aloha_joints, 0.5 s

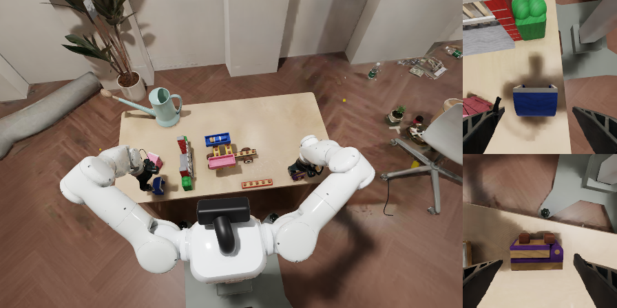R joints 27 -42 -77 -86 -63 -40 -5, 392 -379 54, 0 0 -100, -25 97 0, 81. L joints -48 -52 97 -99 -55 -11 -36, 361 344 127, -1 -18 -98, -100 5 0, 79. Camera -138 -21 1304, 46 -1 -89, -6 -100 -2
[-0.834, -0.912, 1.699, -1.722, -0.965, -0.195, -0.632, 0.96, 0.474, -0.736, -1.338, -1.504, -1.104, -0.692, -0.095, 0.99]

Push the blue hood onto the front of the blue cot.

[-0.786, -0.908, 1.685, -1.704, -0.956, -0.193, -0.604, 0.97, 0.474, -0.736, -1.338, -1.504, -1.104, -0.692, -0.095, 1.00]
